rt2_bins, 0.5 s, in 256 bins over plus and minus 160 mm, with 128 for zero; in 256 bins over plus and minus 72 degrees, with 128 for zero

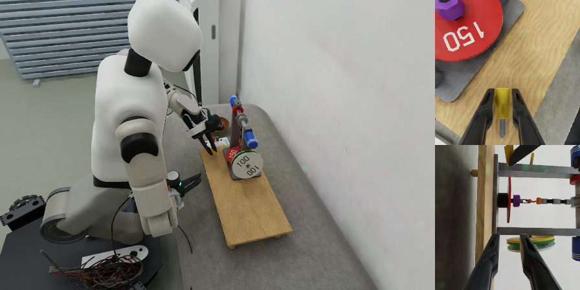R 152 -45 91, 87 48 1, -1 -1 100, 16. L 227 64 103, 35 -58 -73, -86 -50 -2, 12. Camera 41 -712 827, 19 73 -66, 97 -25 0

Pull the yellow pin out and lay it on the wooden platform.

0 128 128 128 128 128 128 164 126 134 124 131 131 127 255
